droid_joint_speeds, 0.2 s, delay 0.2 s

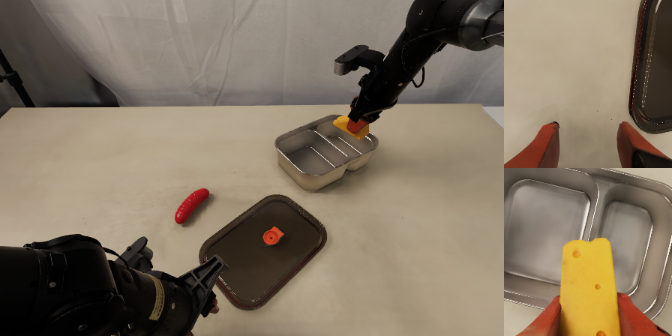R joints 5 123 -106 13 65 -46, 476 -216 138, 22 20 -96, 71 -70 1, 33. L joints -55 83 -28 -1 20 -98, 139 80 50, 19 -26 -95, 63 -70 33, 39. Camera 6 -1 476, 71 0 -71, -1 -100 -1

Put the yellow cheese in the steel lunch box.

[0.03, 0.25, -0.28, -0.09, 0.08, 0.30, 0.79, 0.00, 0.00, 0.00, 0.00, 0.00, 0.00, 0.63]
